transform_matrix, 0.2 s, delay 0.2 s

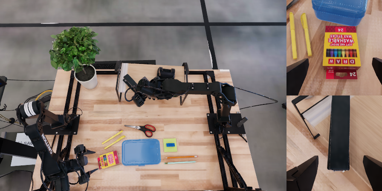R 130 8 210, 46 43 -78, 69 -72 0, 55. L -213 256 85, 22 -71 -67, -96 -29 0, 79. Camera -291 14 1051, 42 -1 -91, -1 -100 1
right matrix: 0.561 0.690 0.458 0.130 0.536 -0.724 0.434 0.008 0.631 0.001 -0.776 0.210; gripper: 0.055
left matrix: 0.200 -0.956 0.216 -0.213 -0.641 -0.294 -0.708 0.256 0.741 0.003 -0.672 0.085; gripper: 0.079

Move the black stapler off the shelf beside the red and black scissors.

right matrix: 0.571 0.676 0.466 0.135 0.524 -0.737 0.427 0.013 0.632 0.000 -0.775 0.213
left matrix: 0.202 -0.956 0.214 -0.214 -0.642 -0.294 -0.708 0.256 0.740 0.005 -0.673 0.085; gripper: 0.080
